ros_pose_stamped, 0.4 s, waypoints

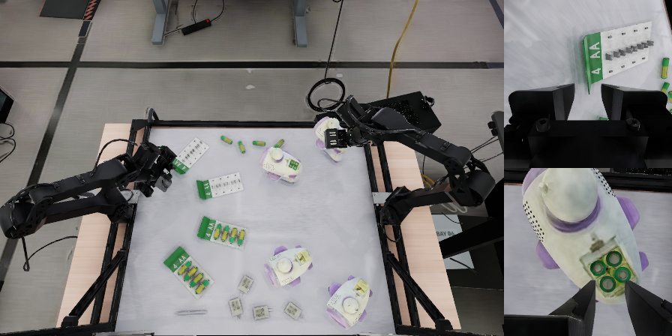R 220 -300 160, 36 4 -93, 8 -100 -1, 20. L 152 305 56, 41 -39 -82, 60 -57 57, 29. Camera -287 16 1031, 42 0 -91, 1 -100 1
right_pose: {position: {x: 0.2198, y: -0.3001, z: 0.1599}, orientation: {x: -0.982, y: -0.039, z: -0.186, w: 0.012}}
right_gripper: {position: 0.0202}
left_pose: {position: {x: 0.1524, y: 0.3048, z: 0.0559}, orientation: {x: 0.878, y: 0.376, z: 0.117, w: 0.272}}
left_gripper: {position: 0.0292}

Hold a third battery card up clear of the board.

right_pose: {position: {x: 0.2049, y: -0.3022, z: 0.2046}, orientation: {x: -0.982, y: -0.038, z: -0.185, w: 0.013}}
right_gripper: {position: 0.0184}
left_pose: {position: {x: 0.0724, y: 0.2398, z: 0.0654}, orientation: {x: 0.948, y: 0.122, z: 0.037, w: 0.292}}
left_gripper: {position: 0.0321}
